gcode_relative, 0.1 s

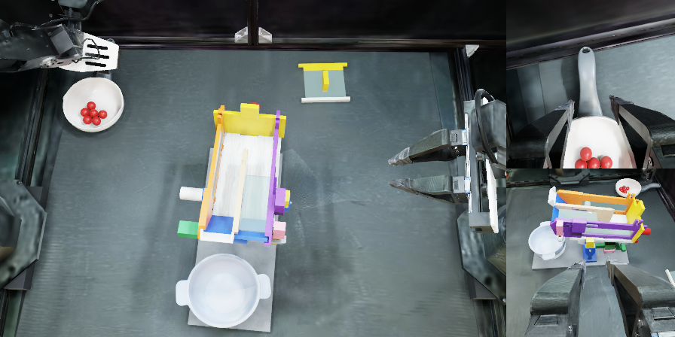R 31 -193 308, 8 87 -48, 100 -9 1, 20. L 341 301 69, 49 -6 -87, -14 -99 -1, 37. Camera -173 -23 868, 35 2 -94, 2 -100 -1

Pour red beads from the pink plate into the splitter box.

T1 G91 G1 X0.0 Y-0.4 Z-0.2 A0.0 B0.0 C0.0 S20.8
